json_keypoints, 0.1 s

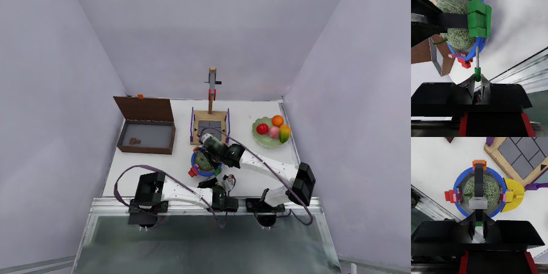R 196 -23 158, 41 36 -84, 65 -76 -1, 18. L 85 23 112, 71 5 -70, -59 -50 -63, 15. Camera -132 25 973, 50 -2 -87, -1 -100 2
{"right": {"points": [146.5, -65.4, 258.4, 183.8, -8.1, 158.0, 208.3, -36.9, 157.8]}, "left": {"points": [0.3, 17.4, 195.9, 75.2, 14.8, 100.6, 95.7, 32.2, 122.6]}}

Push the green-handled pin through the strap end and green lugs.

{"right": {"points": [146.4, -65.5, 258.4, 189.5, -15.1, 157.9, 202.4, -30.3, 157.8]}, "left": {"points": [5.9, 8.9, 198.7, 84.3, 12.0, 107.5, 96.2, 21.8, 120.2]}}
